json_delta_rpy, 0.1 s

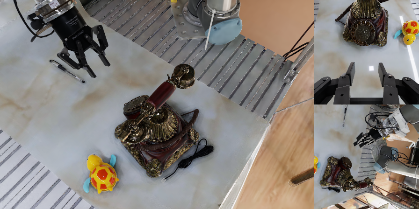R 497 -43 152, 4 62 -79, 100 -7 -1, 46. Camera 767 332 750, -40 -27 -87, -60 80 3

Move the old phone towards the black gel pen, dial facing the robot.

{"arm": {"position": {"x": 1.2, "y": 14.8, "z": 0.9}, "rotation": {"roll": 2.7, "pitch": -0.3, "yaw": -0.2}, "grip": 0.54}}
